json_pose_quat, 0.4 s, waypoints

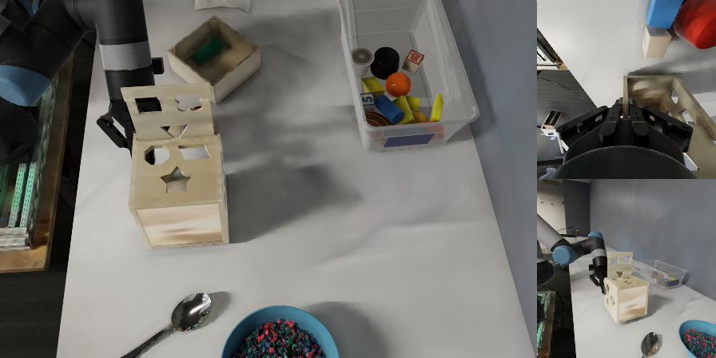R 350 -172 90, 1 -66 -75, 100 3 -1, 10. Camera 542 -604 841, 2 45 -89, 100 -6 -1
{"arm": {"position": [0.350, -0.172, 0.090], "rotation": [0.250, 0.650, 0.674, -0.248], "gripper": 0.010}}

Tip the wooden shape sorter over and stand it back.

{"arm": {"position": [0.369, -0.181, 0.113], "rotation": [0.152, 0.704, 0.676, -0.157], "gripper": 0.000}}
